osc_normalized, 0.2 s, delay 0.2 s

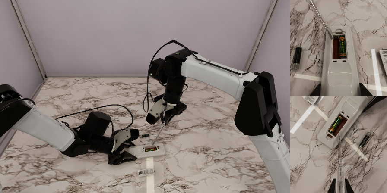R 308 -75 106, -16 14 -98, 71 71 -1, 13. L 238 46 14, 13 -81 -57, -99 -14 -2, 51. Camera -167 13 628, 76 -2 -64, -1 -100 1

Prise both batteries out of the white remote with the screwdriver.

[0.002, 0.002, 0.001, 0.000, 0.000, 0.000, 1.00, -0.004, -0.001, -0.004, -0.009, 0.000, 0.005, 0.78]
